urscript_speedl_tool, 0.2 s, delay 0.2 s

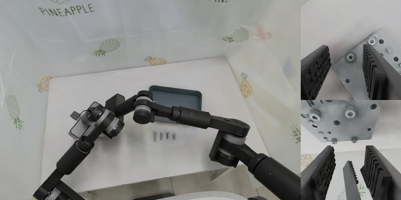R -217 834 382, -70 71 0, -1 -1 -100, 30. L -290 833 370, -44 86 24, 50 1 87, 32. Camera 943, 0 86 51, 100 0 0

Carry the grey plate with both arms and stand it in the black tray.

speedl(in_tool([0.029, 0.000, 0.033, 0.01, 0.01, 0.02]), a=5) # right
rq_move(159) # right
speedl(in_tool([-0.012, 0.007, 0.039, -0.02, -0.01, 0.01]), a=5) # left
rq_move(157) # left
